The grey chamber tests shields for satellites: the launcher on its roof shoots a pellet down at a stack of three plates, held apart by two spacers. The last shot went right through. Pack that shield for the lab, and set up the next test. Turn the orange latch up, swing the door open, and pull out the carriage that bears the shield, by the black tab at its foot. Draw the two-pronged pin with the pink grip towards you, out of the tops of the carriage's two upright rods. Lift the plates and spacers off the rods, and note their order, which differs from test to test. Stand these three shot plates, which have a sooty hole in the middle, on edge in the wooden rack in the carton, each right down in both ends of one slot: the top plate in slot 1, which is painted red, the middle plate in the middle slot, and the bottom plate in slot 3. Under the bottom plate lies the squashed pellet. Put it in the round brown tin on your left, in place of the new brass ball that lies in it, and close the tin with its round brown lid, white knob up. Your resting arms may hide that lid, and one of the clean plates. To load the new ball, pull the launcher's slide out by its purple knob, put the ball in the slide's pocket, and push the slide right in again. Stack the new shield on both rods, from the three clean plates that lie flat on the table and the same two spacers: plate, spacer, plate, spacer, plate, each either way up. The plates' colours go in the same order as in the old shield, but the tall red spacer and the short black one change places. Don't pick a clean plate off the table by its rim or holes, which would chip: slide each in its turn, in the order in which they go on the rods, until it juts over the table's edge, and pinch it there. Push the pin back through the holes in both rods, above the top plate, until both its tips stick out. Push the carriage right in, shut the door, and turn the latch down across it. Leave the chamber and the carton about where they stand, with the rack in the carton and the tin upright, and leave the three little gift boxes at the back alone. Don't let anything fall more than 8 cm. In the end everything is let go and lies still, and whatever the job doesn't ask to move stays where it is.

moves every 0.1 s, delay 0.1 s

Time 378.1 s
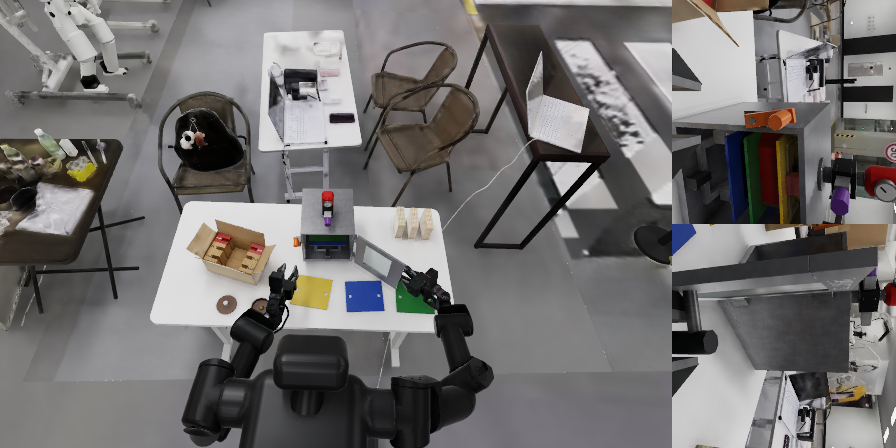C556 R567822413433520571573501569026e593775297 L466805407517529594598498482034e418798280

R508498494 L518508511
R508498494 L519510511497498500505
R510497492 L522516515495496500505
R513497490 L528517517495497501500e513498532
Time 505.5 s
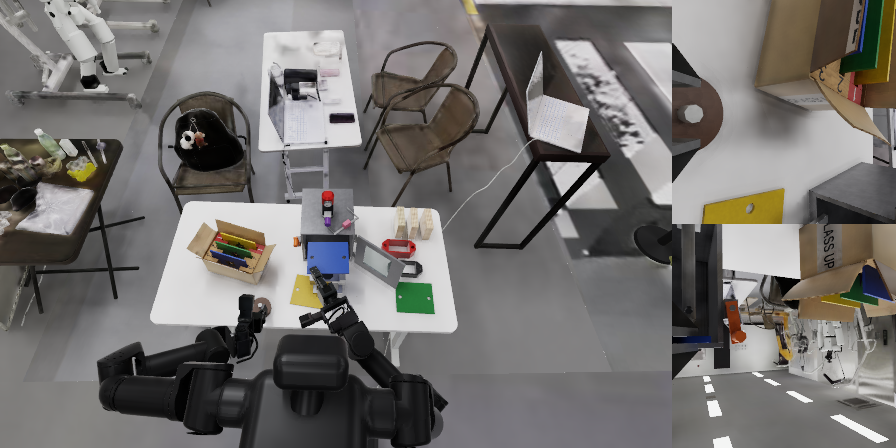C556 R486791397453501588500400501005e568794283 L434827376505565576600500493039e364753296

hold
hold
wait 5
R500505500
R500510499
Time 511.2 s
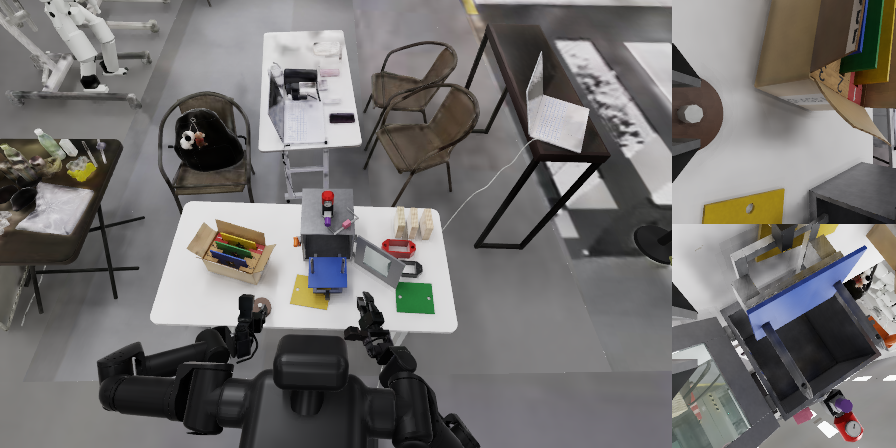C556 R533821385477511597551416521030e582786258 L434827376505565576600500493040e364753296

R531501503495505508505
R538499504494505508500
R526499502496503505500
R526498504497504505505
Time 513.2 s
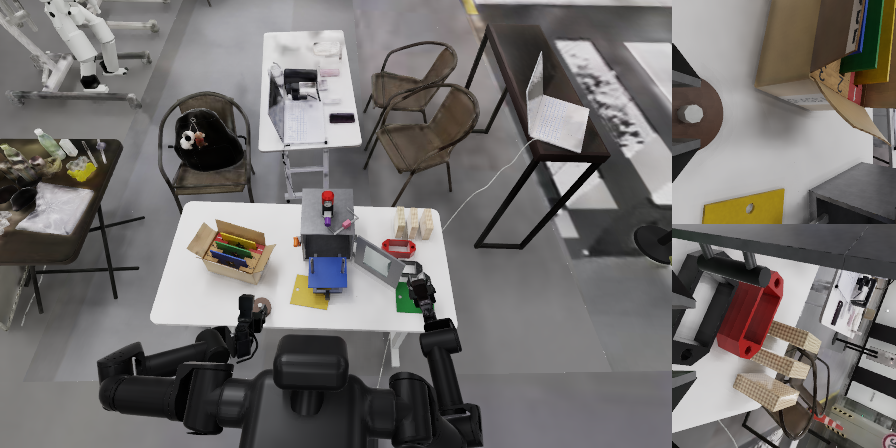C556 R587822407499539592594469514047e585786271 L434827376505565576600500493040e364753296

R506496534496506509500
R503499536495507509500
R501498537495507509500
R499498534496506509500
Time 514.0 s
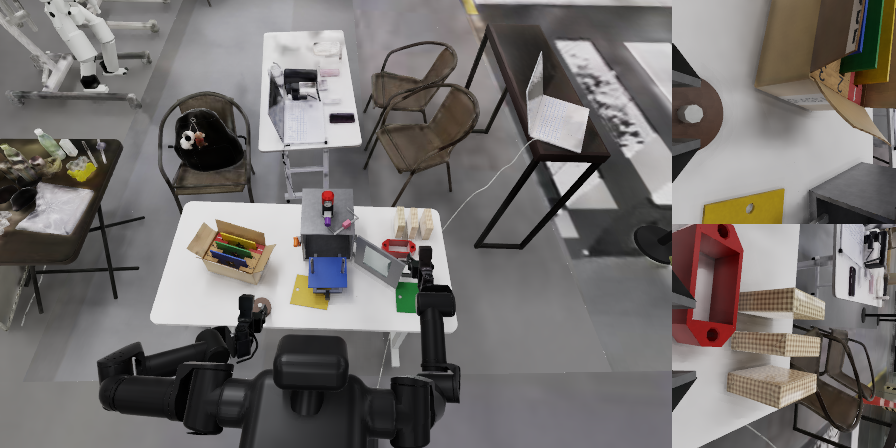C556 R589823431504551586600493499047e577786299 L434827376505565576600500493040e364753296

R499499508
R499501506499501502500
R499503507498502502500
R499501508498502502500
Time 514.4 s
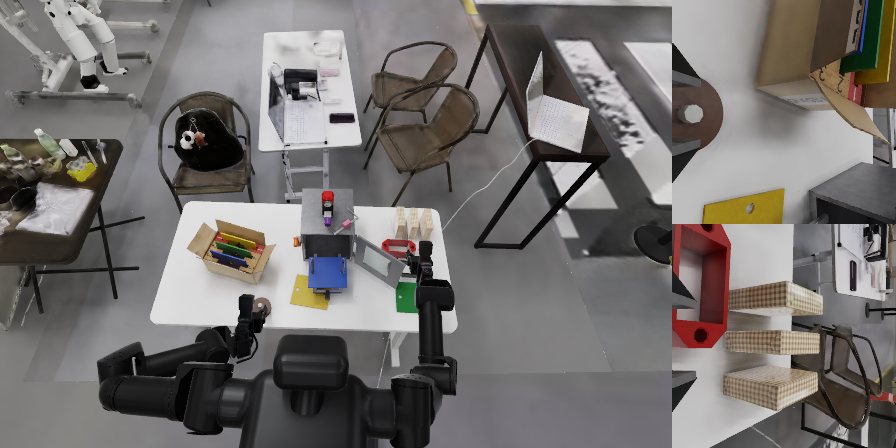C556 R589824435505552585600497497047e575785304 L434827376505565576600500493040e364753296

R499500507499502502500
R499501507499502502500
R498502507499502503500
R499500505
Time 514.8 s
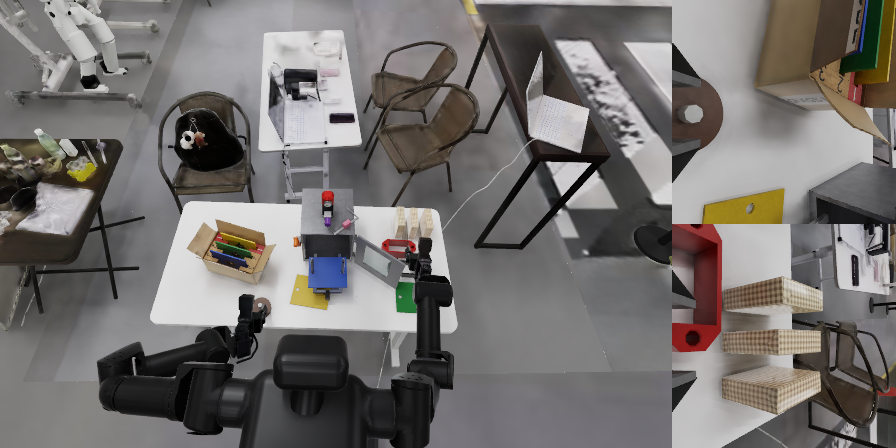C556 R589825437505554584600500494047e573784308 L434827376505565576600500493040e364753296

hold
hold
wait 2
R501507506
R501513512
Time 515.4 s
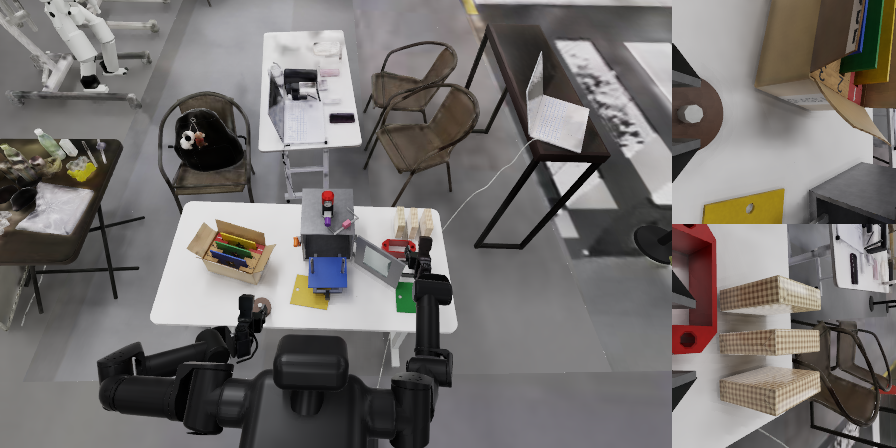C556 R589825439506554584600501493047e572783310 L434827376505565576600500493040e364753296

R499515515
R499514516
R499514516
R500513515
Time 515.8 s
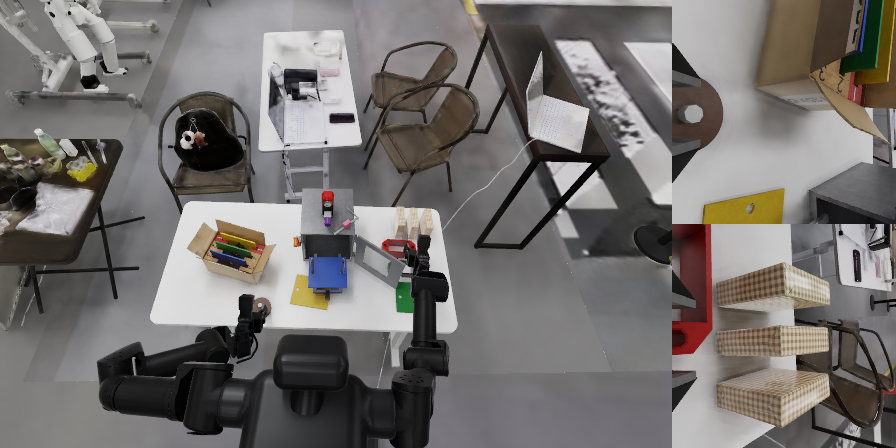C556 R589831444506554584600501493047e570780316 L434827376505565576600500493040e364753296

R500507509
R500501503499500500460
R499499501500500499460
R499499501500500499465
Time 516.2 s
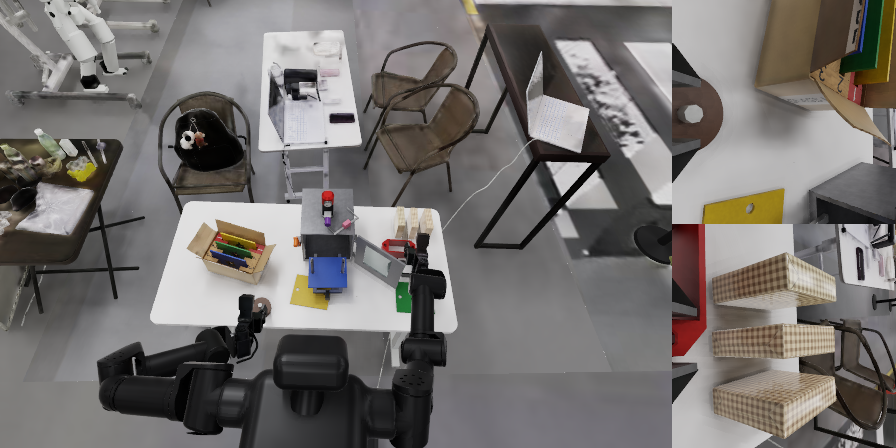C556 R589834447506555584600501493031e569776322 L434827376505565576600500493040e364753296

R499500500500499500474e504498500
R500500500500499500474e505498500
R502499500500500499474
R501492500
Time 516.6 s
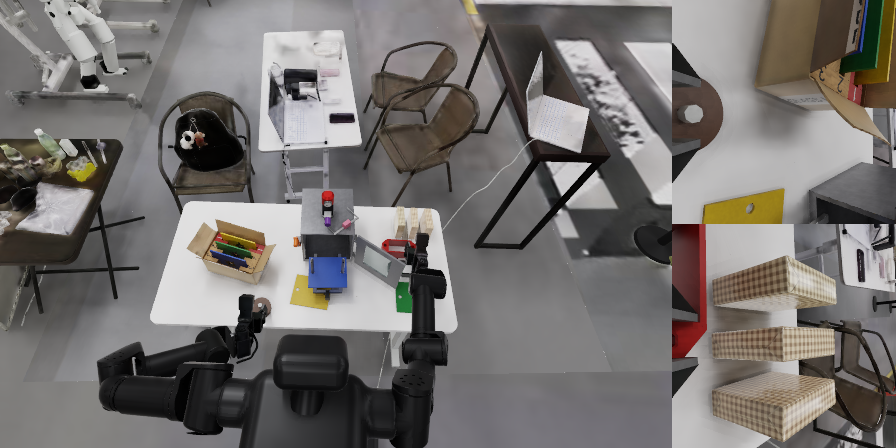C556 R589834448505555584600500493027e569776321 L434827376505565576600500493040e364753296

R499484500
R500480501
R501480501
R500489500
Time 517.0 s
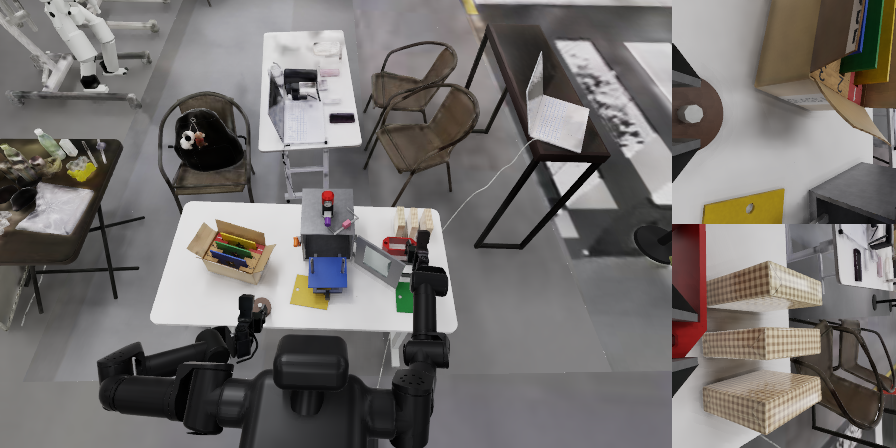C556 R589828447506555583600500493027e570777320 L434827376505565576600500493040e364753296

R500495501
R500501500
R500500500
R499498500
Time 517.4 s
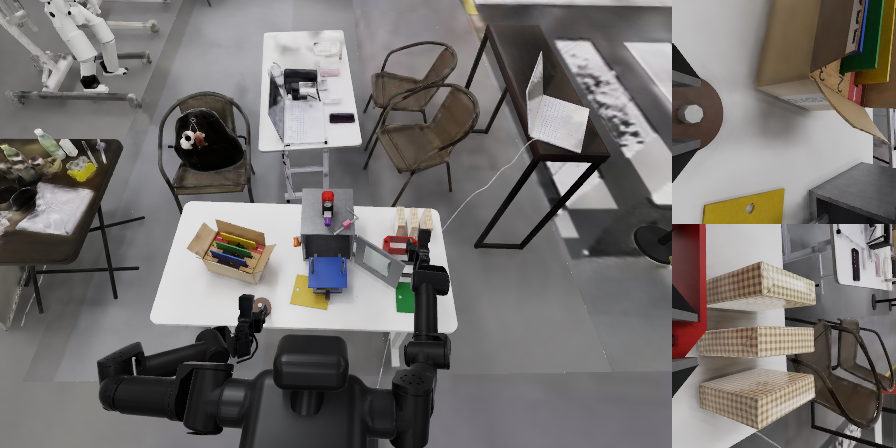C556 R589827447506555583600500493027e571777320 L434827376505565576600500493040e364753296

R499498501
hold
hold
R500498501
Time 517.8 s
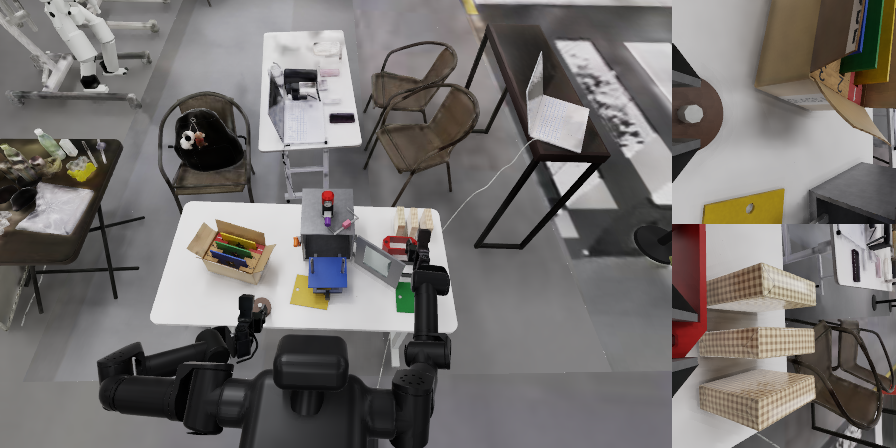C556 R589827447506555583600501493027e571777319 L434827376505565576600500493040e364753296

hold
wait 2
R498487499500499501490
R496474497501499503490
R493459495502499504490
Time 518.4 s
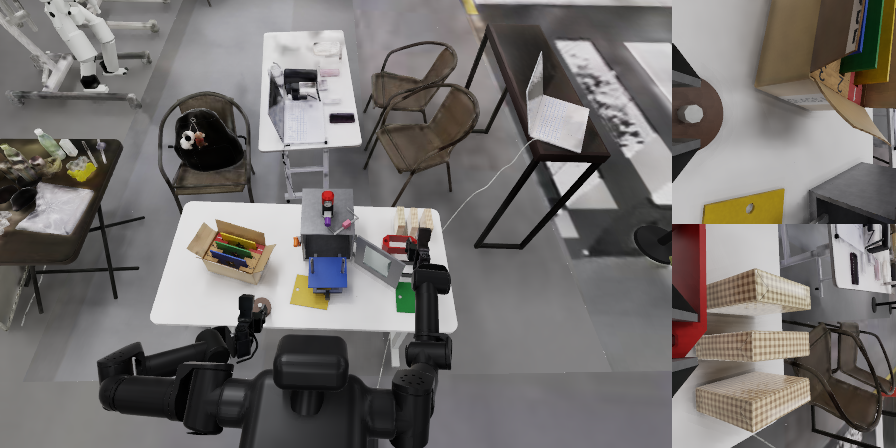C556 R588823447504555584600502494027e572777319 L434827376505565576600500493040e364753296

R488453493501499504490
R482447494502499504490
R479448493503500504490
R474451491503500504490
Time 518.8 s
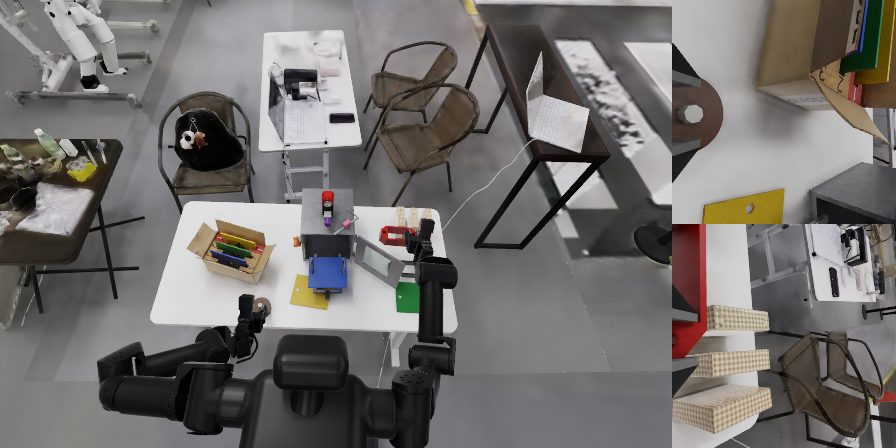C556 R582803445500553585600508495027e573778317 L434827376505565576600500493040e364753296

R470453490502500504490
R467455489502500503490
R464455488503500503490
R460461484503500502490e483503504
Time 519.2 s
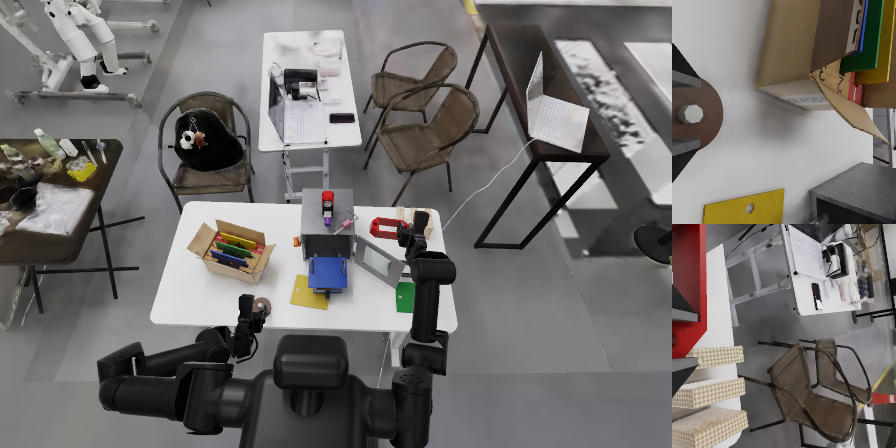C556 R570784441499551586599512494027e568779318 L434827376505565576600500493040e364753296

R457466482e482504502
R462480481
R465488483
R469494482500499500490
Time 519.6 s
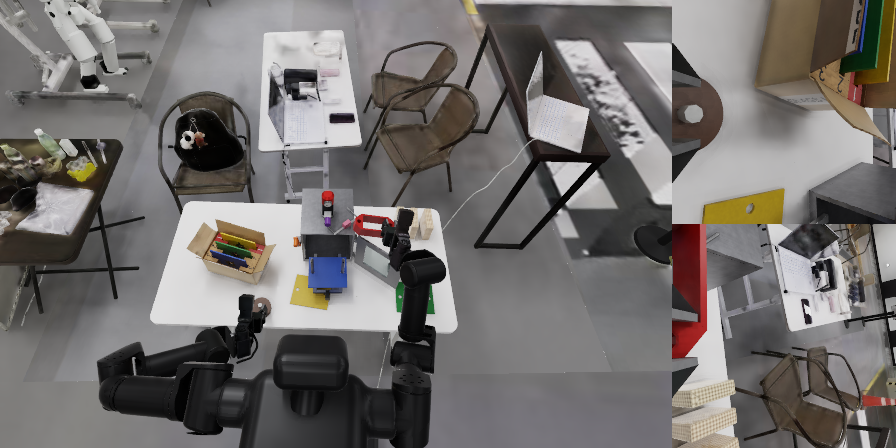C556 R554772434499549587599513494027e560781319 L434827376505565576600500493040e364753296

R479497488e498504495
R478500488500499499490e501504494
R478504485499500497490
R464504481499498498490
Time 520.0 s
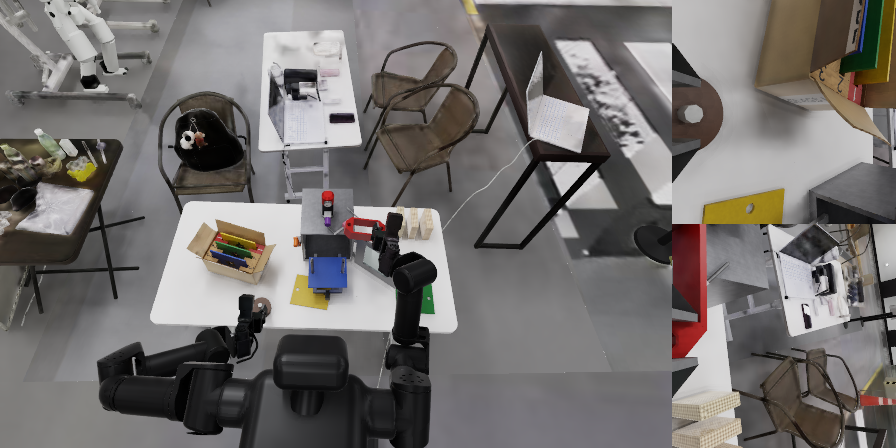C556 R545770429499549587599511494027e556783318 L434827376505565576600500493040e364753296

R476503487
R478505487499498499490e500504494
R474508484498498498490e500504493
R469510482498498497490
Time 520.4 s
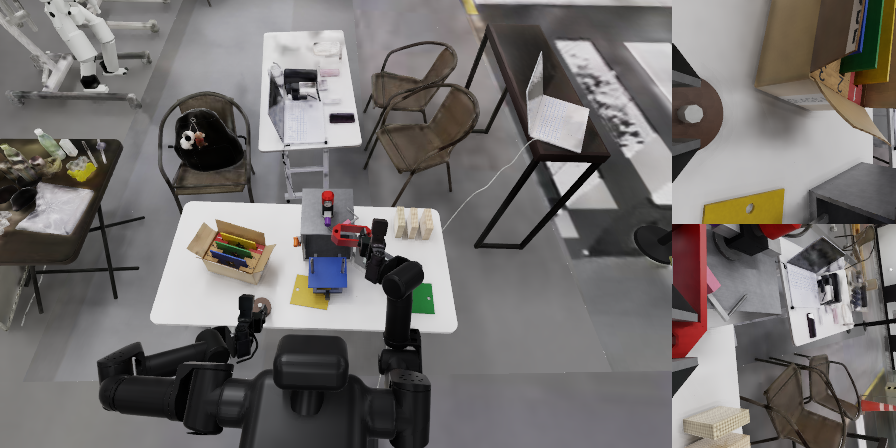C556 R534771423499549587600509496027e551785316 L434827376505565576600500493040e364753296

R478507488
R479509489498498498490
R479511488497499497490e503502496
R475511487497497498490e506502496
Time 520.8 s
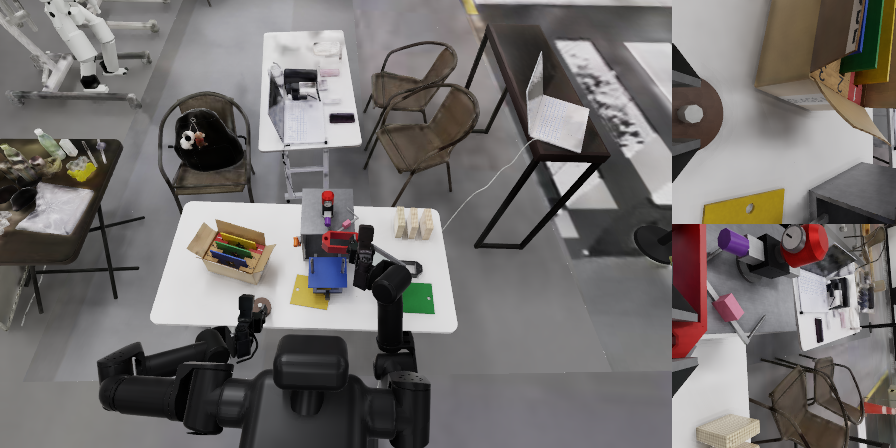C556 R524774418499551586600506497027e548787313 L434827376505565576600500493040e364753296

R484511491498498497490
R487509493
R489508494499499499490
R492508495e513499500
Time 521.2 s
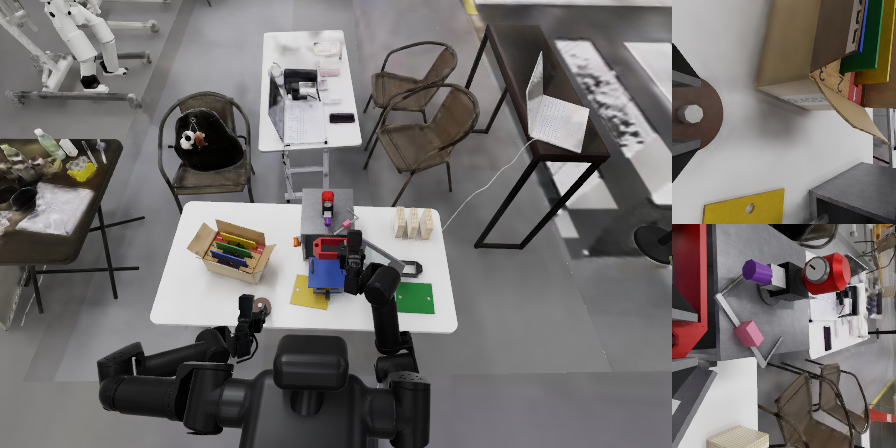C556 R517777415499553585600503500027e549787312 L434827376505565576600500493040e364753296

R493507496499500499490e518498502
R496508497499500497490
R494506497
R495506497499499499490e512497503
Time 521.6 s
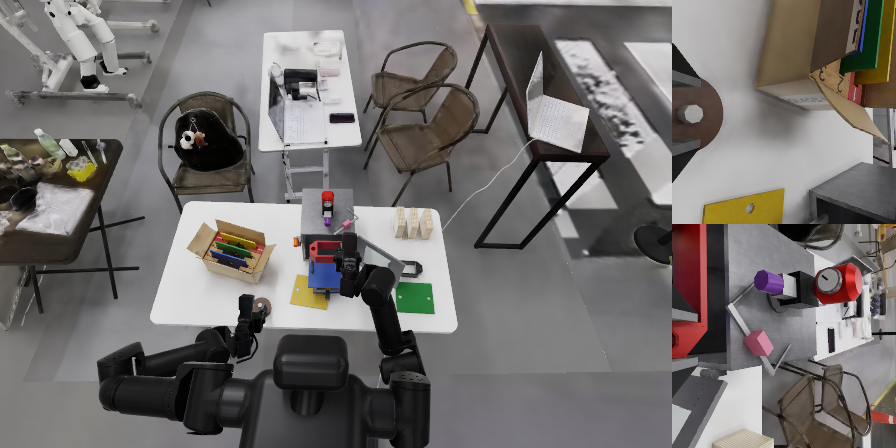C556 R515779413499554584600501500027e553787312 L434827376505565576600500493040e364753296

R495507497e516495504
R499504499
R499502499
hold
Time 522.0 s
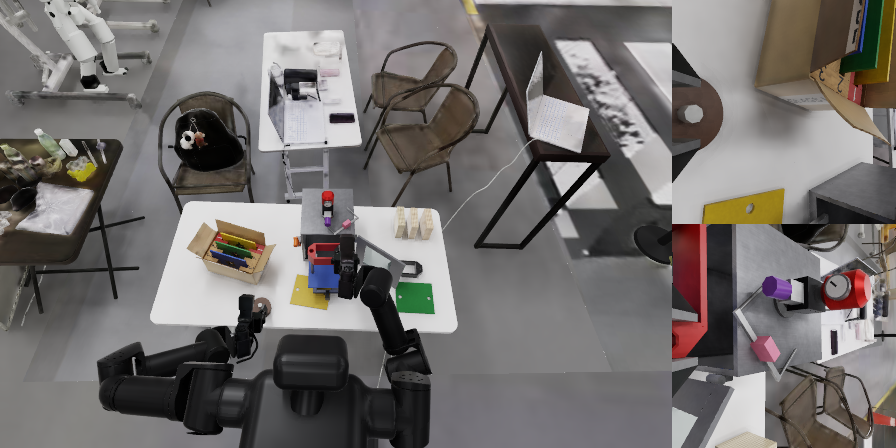C556 R513781412499555584600501501027e557786312 L434827376505565576600500493040e364753296

hold
R500506500499500499490
R500511500
R500514499
R500516499e517498498
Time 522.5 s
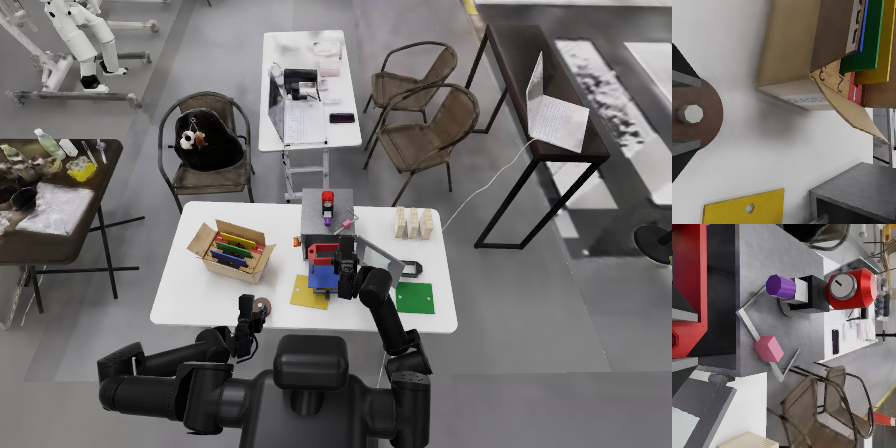C556 R513783413499555584600500501027e558786312 L434827376505565576600500493040e364753296

R500519499e520497498
R501521500
R500526499
R500531498
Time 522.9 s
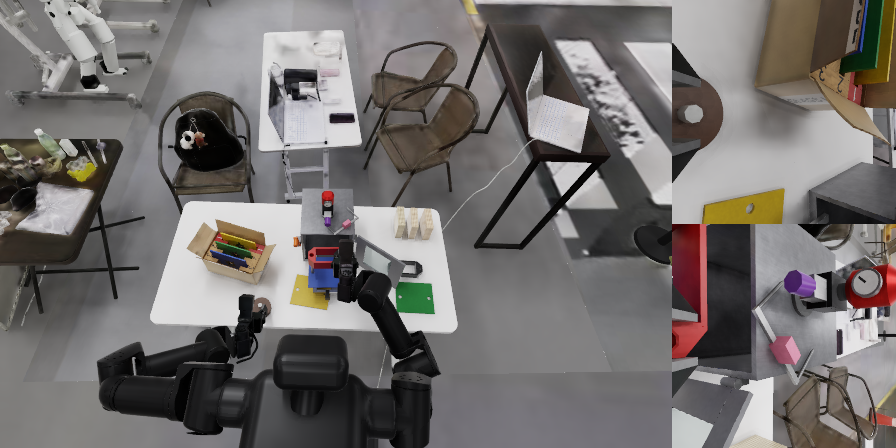C556 R513790413499555584600500501027e564786310 L434827376505565576600500493040e364753296

R500532498
R500529498e510500493
R501521498e509499497
R500517499
